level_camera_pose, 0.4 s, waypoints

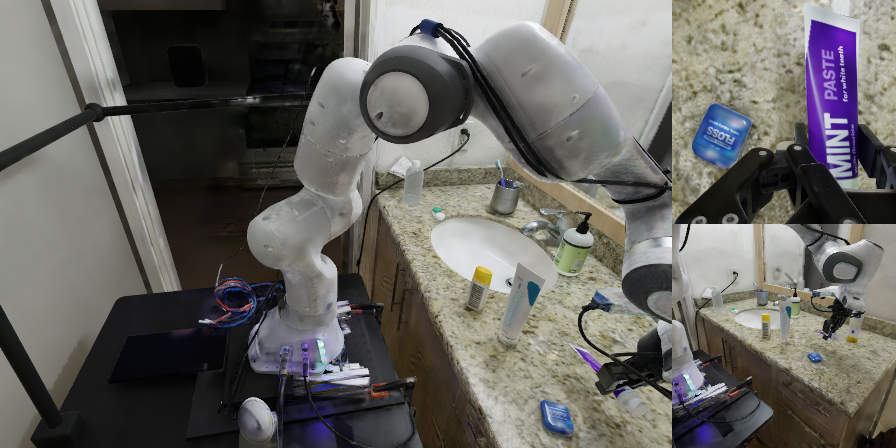R 482 555 380, -5 96 29, 99 1 12, 40. Camera 625, 0 52 86, 100 0 0
R620639345495596529599501512040

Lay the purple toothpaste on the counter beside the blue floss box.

R621639345496596529599500514000
